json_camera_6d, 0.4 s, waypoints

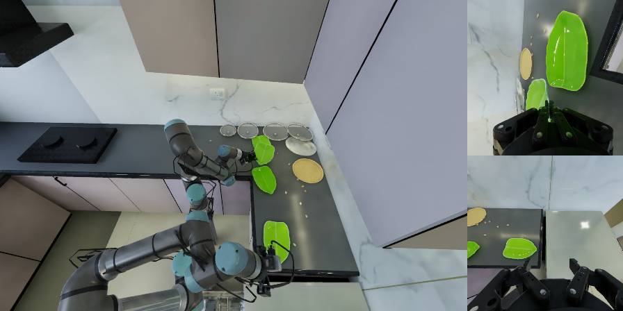R 135 441 685, 47 57 67, -1 77 -64, 88. L 163 26 1344, 75 19 64, -59 62 51, 4. Camera 1153, 0 -64 -77
{"right": {"position": [0.135, 0.441, 0.685], "rotation": [0.882, -0.296, -0.366, -0.009, 0.767, -0.642], "gripper": 0.088}, "left": {"position": [0.163, 0.026, 1.344], "rotation": [0.300, 0.763, -0.572, -0.593, 0.619, 0.514], "gripper": 0.004}}

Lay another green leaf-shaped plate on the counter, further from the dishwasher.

{"right": {"position": [0.135, 0.441, 0.685], "rotation": [0.882, -0.296, -0.366, -0.009, 0.767, -0.642], "gripper": 0.088}, "left": {"position": [0.216, 0.174, 1.245], "rotation": [-0.317, 0.752, -0.578, -0.627, 0.291, 0.723], "gripper": 0.000}}
